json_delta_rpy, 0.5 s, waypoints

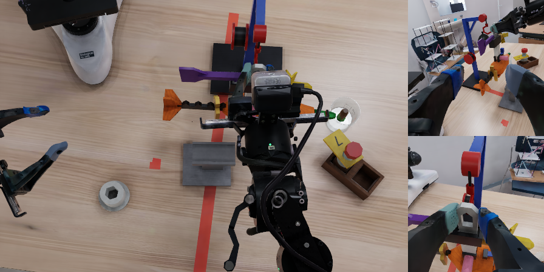R 381 -52 241, 95 17 -25, 18 -98 0, 22. L 257 205 259, 56 -82 11, -80 -57 -17, 45. Camera 56 -18 910, 31 4 -95, 12 -99 0

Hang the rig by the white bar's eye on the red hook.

{"right": {"position": {"x": 17.9, "y": 2.2, "z": -8.0}, "rotation": {"roll": 0.5, "pitch": 0.1, "yaw": -0.2}, "grip": 0.00}, "left": {"position": {"x": -0.3, "y": -0.5, "z": 0.1}, "rotation": {"roll": 0.4, "pitch": -0.2, "yaw": 0.6}, "grip": 0.50}}
